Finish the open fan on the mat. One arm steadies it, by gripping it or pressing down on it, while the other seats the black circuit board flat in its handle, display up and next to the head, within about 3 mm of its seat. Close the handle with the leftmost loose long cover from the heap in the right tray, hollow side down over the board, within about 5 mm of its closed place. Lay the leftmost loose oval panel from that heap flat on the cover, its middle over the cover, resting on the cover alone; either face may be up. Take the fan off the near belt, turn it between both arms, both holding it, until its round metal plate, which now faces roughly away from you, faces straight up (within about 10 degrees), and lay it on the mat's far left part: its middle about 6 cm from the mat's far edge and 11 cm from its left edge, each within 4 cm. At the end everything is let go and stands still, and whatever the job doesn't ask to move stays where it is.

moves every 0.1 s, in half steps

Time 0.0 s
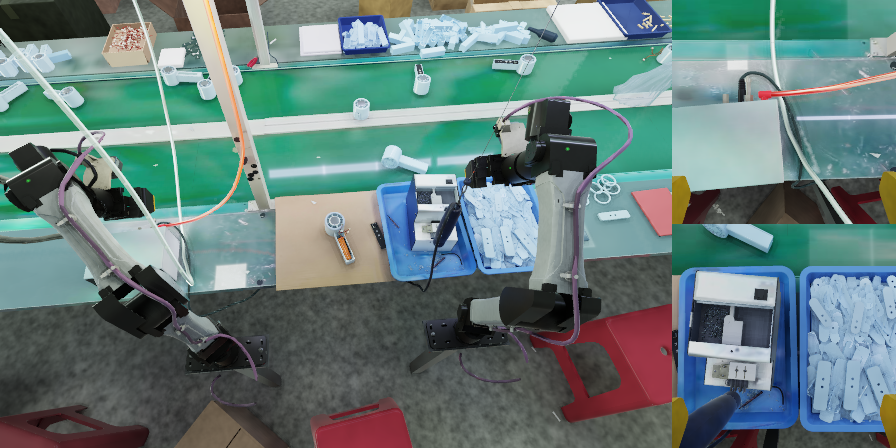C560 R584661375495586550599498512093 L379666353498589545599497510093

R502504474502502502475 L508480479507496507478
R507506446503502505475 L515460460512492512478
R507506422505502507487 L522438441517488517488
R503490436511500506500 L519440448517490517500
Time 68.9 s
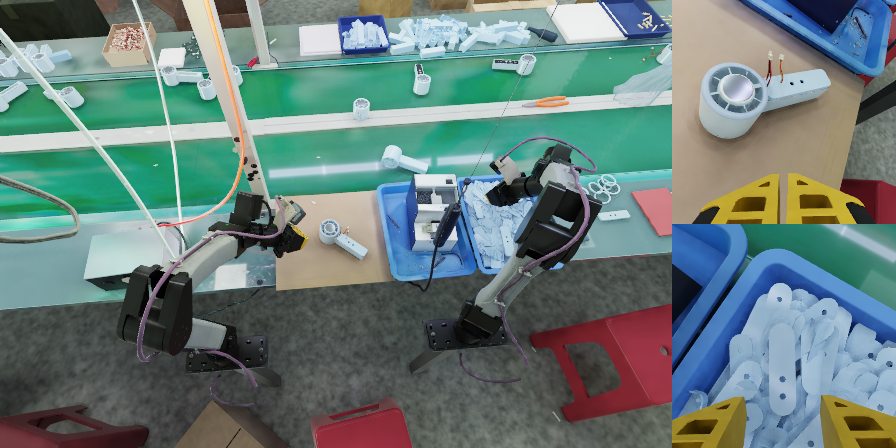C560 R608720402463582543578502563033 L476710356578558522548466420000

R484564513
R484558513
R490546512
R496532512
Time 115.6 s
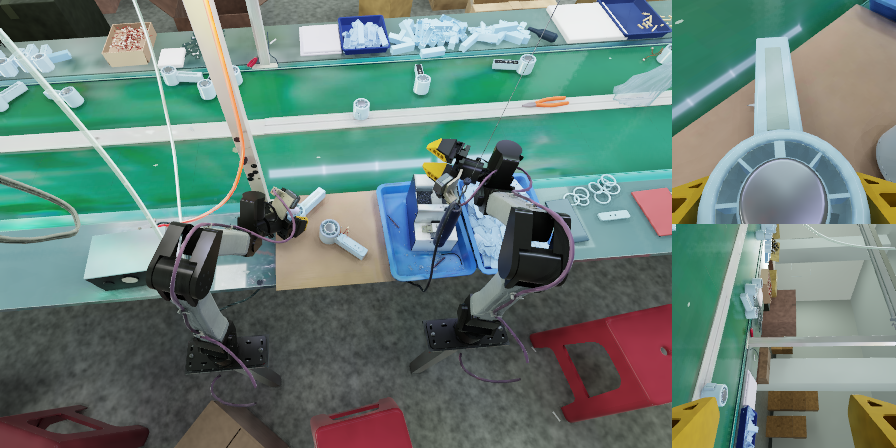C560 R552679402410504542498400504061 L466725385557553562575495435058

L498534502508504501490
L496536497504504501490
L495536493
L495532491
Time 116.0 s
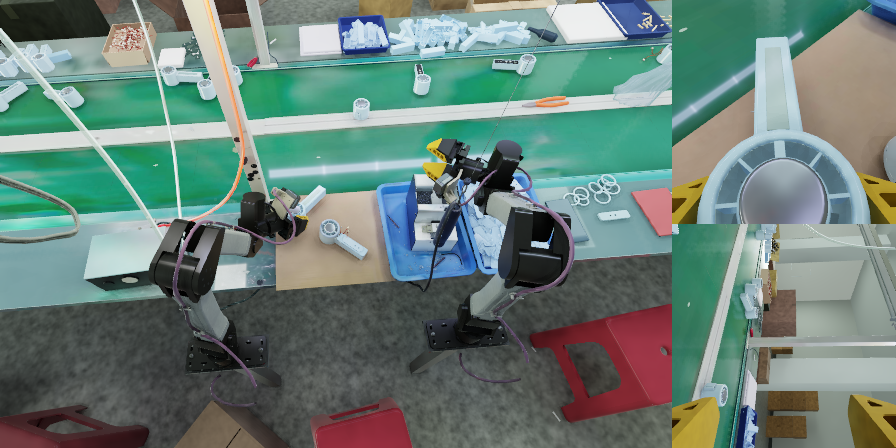C560 R552679402410504542498400504061 L466726387558551564575497434058

L495530491
L496532489500504502520
L496528489500504502520
L497516493500504502514
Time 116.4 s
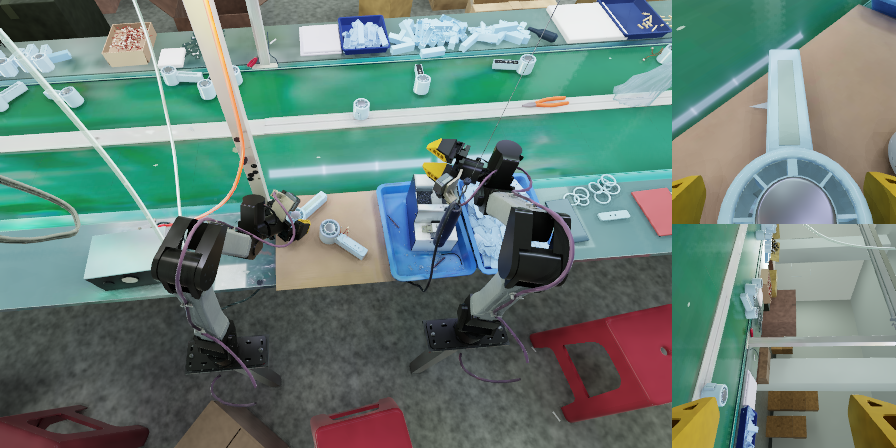C560 R552679402410504542498400504061 L466728387558550564575498433077

L499514494
L499516494
L499514494494500501500
L499504494
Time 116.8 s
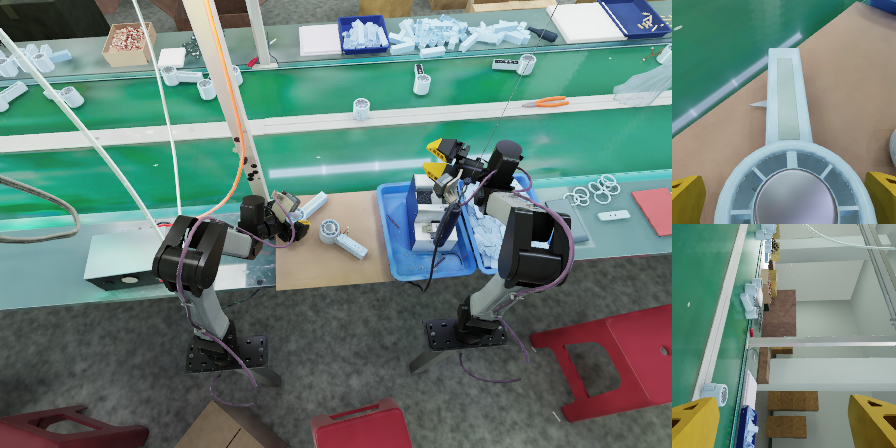C560 R552679402410504542498400504061 L466729386559550564574499433077

L499494496
L499480492
L500468490
L501448484
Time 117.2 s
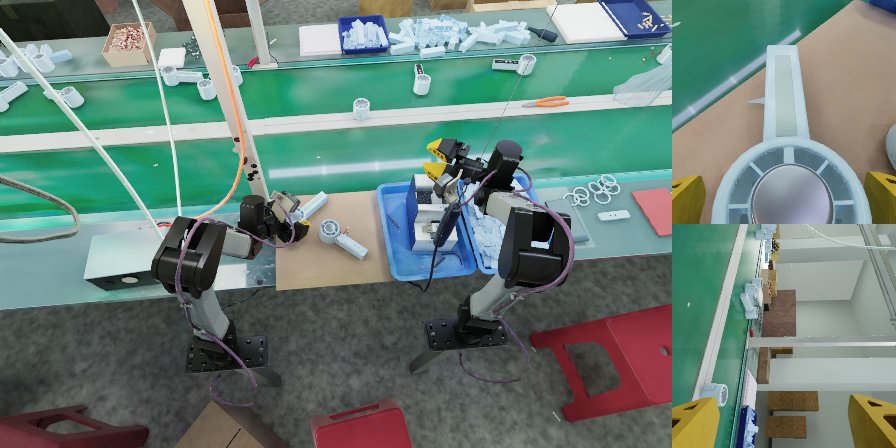C560 R552679402410504542498400504061 L466727386559551563574498433077

L501434482
L501436480
L503460482
L503472482492500501500
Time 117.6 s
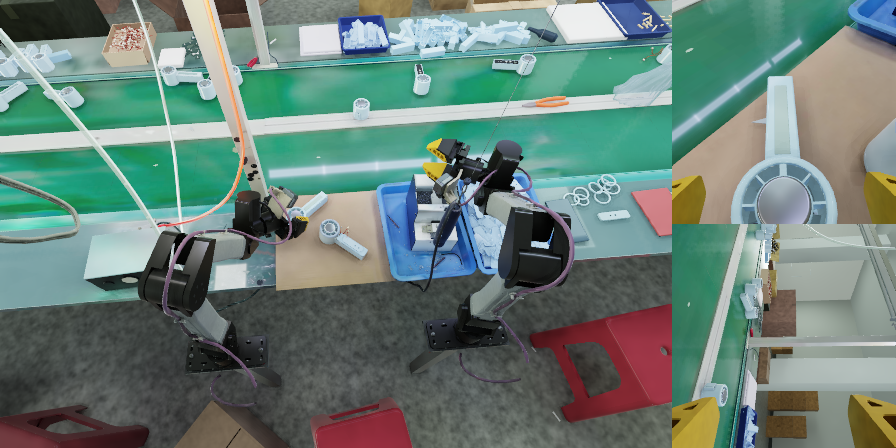C560 R552679402410504542498400504061 L466719384559549564574500433077

L503476482492498501500
L505468485
L506460489
L506464491
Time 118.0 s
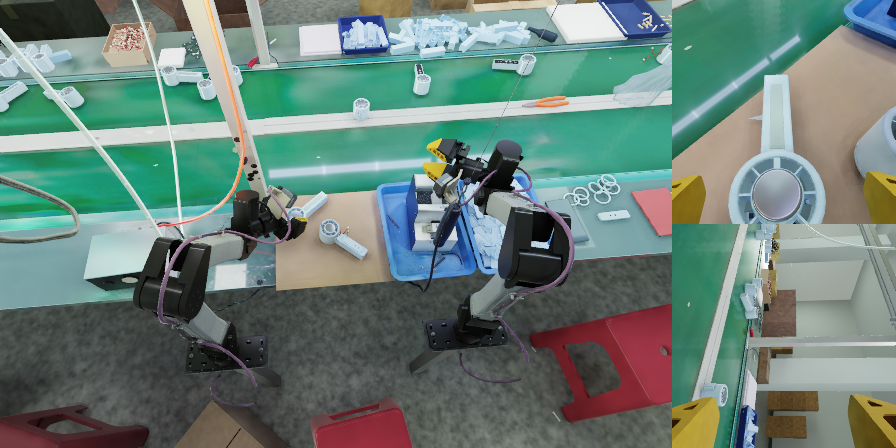C560 R552679402410504542498400504061 L465717382559550563574499433077

L506466491
L505466493
L505464495
L505466497
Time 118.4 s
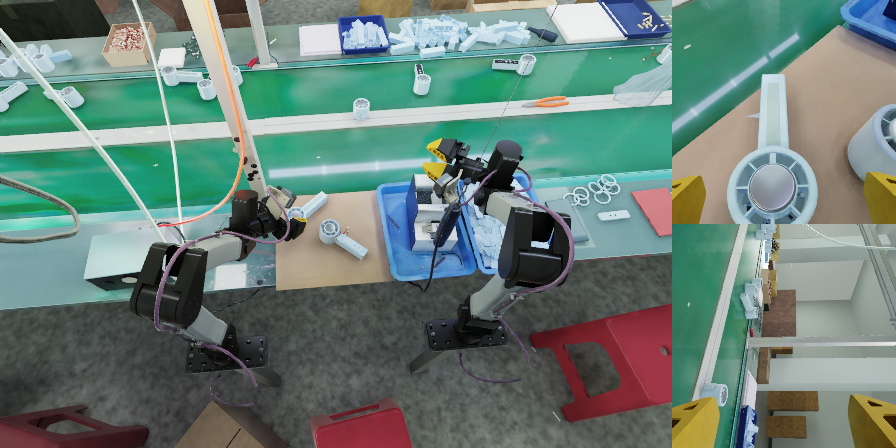C560 R552679402410504542498400504061 L465716381559551563574498433077

L506470499
L506472501
L506472503
L508472503
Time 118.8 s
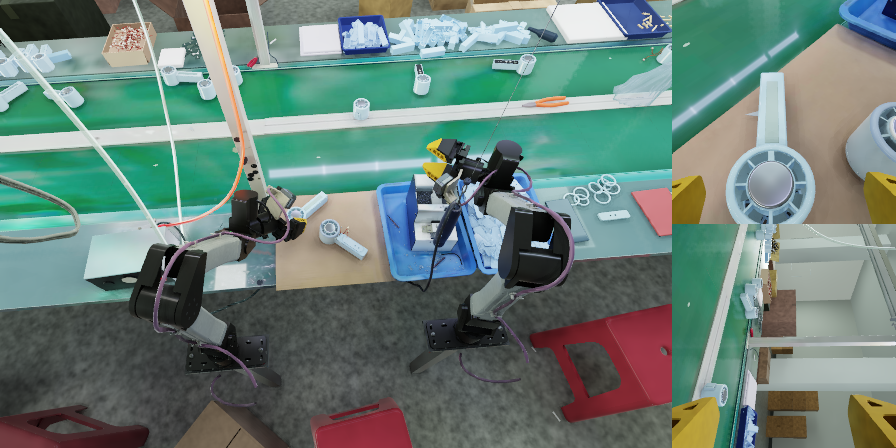C560 R552679402410504542498400504061 L465716381559551562574498433077

L508472503
L505472505
L503480507
L499492504
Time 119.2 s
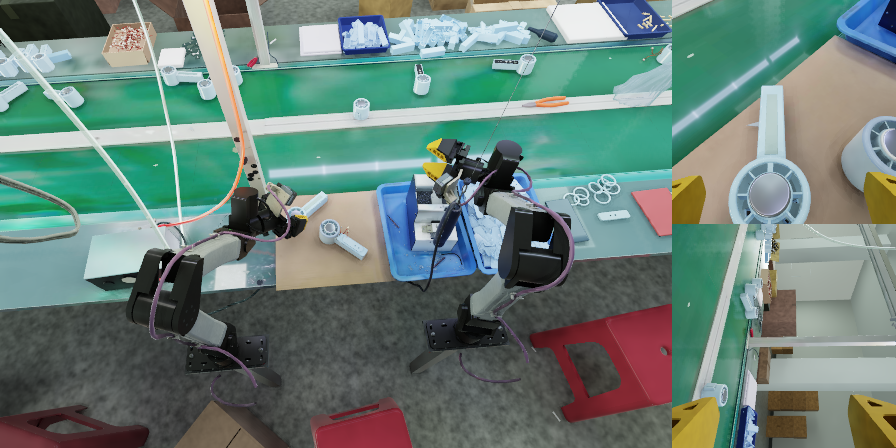C560 R552679402410504542498400504061 L466712381559550563574498433077

hold
hold
hold
hold
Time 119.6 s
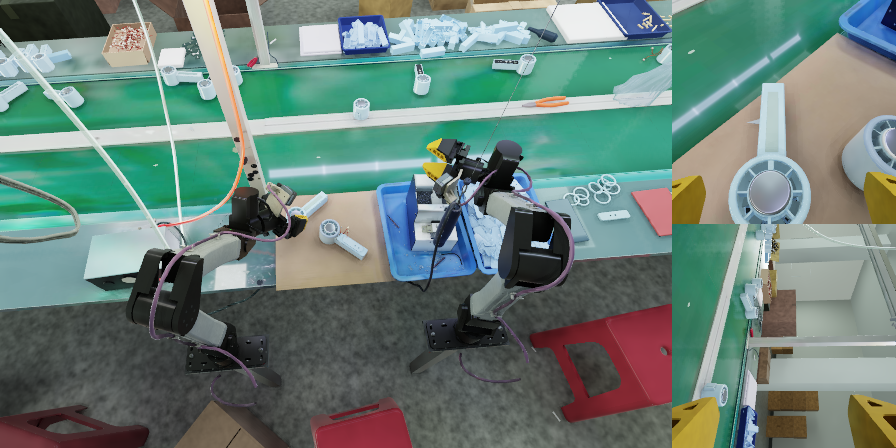C560 R552679402410504542498400504061 L466712381558551563575498434077

hold
hold
hold
hold
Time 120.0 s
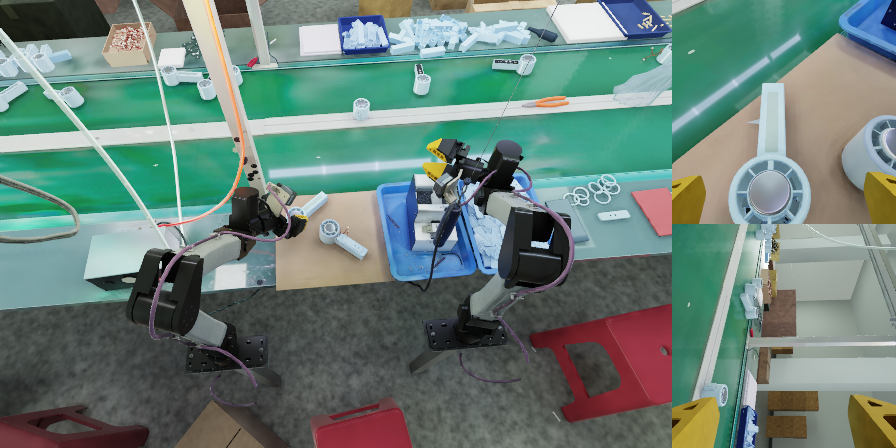C560 R552679402410504542498400504061 L466712381558551563575498434077

hold
hold
hold
hold
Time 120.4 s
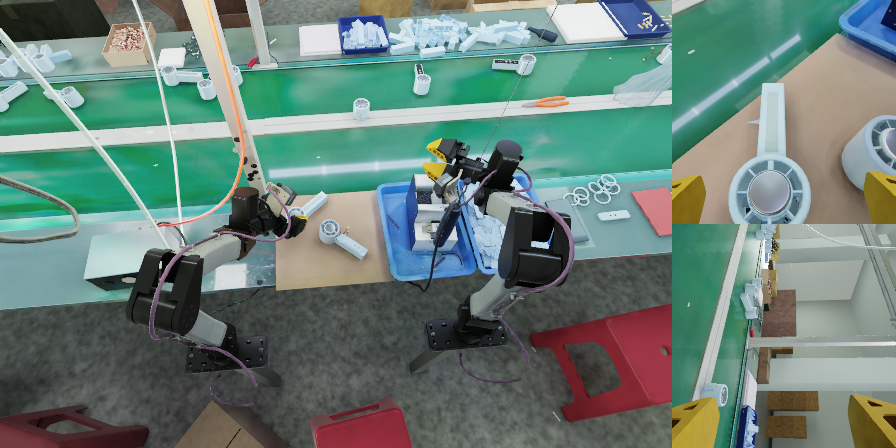C560 R552679402410504542498400504061 L466712381558551563575498434077

hold
hold
hold
hold
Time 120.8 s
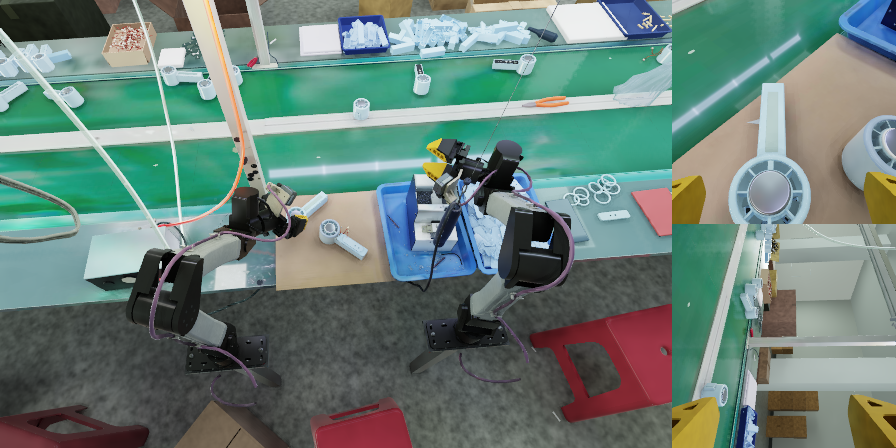C560 R552679402410504542498400504061 L466712381558551563575498434077

done
